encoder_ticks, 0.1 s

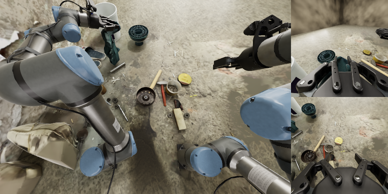R joints -72 -54 -113 -77 81 15, 376 -323 401, 45 -3 -89, -2 -100 2, 88. L joints -65 -120 -76 -71 24 86, 787 208 319, 40 -82 -40, -90 -44 0, 38. Camera 77 14 769, 40 0 -92, 0 -100 0
1224,1428,761,1174,2969,2224,88,1307,679,1182,1240,2318,3028,38

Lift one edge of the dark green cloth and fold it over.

1224,1428,761,1174,2969,2224,88,1300,728,1168,1176,2280,3061,0
